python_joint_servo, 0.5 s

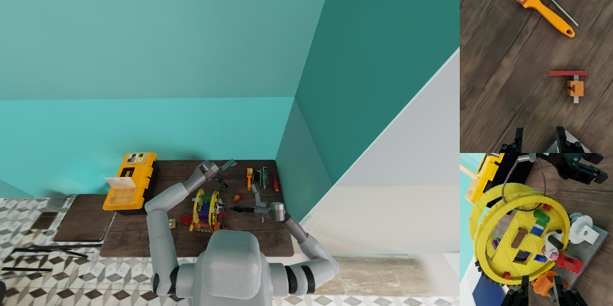R joints 16 48 -25 -124 114 50 -23, 350 -14 207, 25 86 -45, 44 -51 -74, 29. L joints -88 24 90 -73 -74 68 -16, 545 45 152, 19 -29 -94, -81 -59 2, 40. Camera -48 -1 1192, 64 1 -77, 0 -100 -1
right.servo_j([0.279, 0.833, -0.438, -2.172, 1.987, 0.872, -0.404])
right.gripper.move(0.029)
left.servo_j([-1.543, 0.418, 1.575, -1.268, -1.288, 1.186, -0.288])
left.gripper.move(0.040)

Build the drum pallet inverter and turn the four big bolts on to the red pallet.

right.servo_j([0.307, 0.867, -0.476, -2.172, 1.993, 0.844, -0.385])
left.servo_j([-1.611, 0.167, 1.795, -1.146, -1.718, 1.186, 0.049])
